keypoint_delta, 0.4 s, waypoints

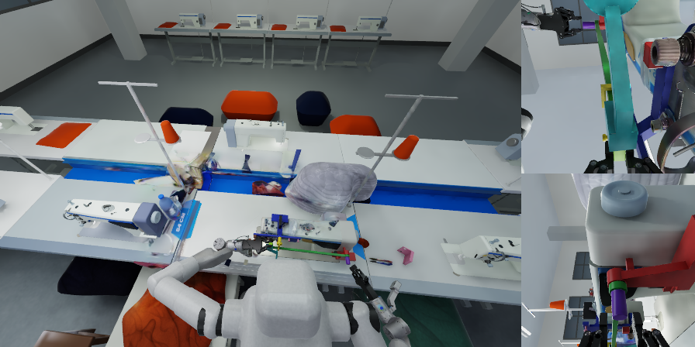R 447 1033 249, -40 -1 92, 0 100 1, 26. L 37 990 356, 98 -19 -3, 4 1 100, 12. Camera 1210, 0 77 64, 100 1 0

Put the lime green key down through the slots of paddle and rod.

R500500500500504500500495500 L500508499499500488500500511
